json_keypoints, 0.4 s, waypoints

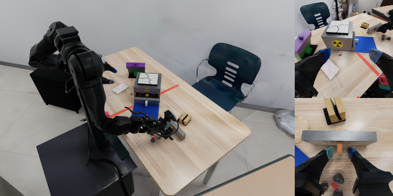R 317 -276 27, 72 0 -69, -1 -100 -1, 33. L 204 123 178, 77 -54 -33, -58 -81 -2, 93. Camera -124 -718 825, 41 61 -68, 83 -56 0
{"right": {"points": [230.5, -276.4, 109.9, 317.3, -249.6, 27.1, 316.9, -302.9, 26.5]}, "left": {"points": [111.8, 187.9, 218.1, 171.5, 76.9, 177.0, 237.0, 168.7, 179.0]}}

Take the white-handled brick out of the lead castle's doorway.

{"right": {"points": [200.7, -268.4, 150.6, 286.7, -236.8, 67.1, 286.5, -299.0, 66.5]}, "left": {"points": [110.9, 186.7, 216.3, 170.7, 75.8, 175.0, 236.2, 167.6, 177.2]}}
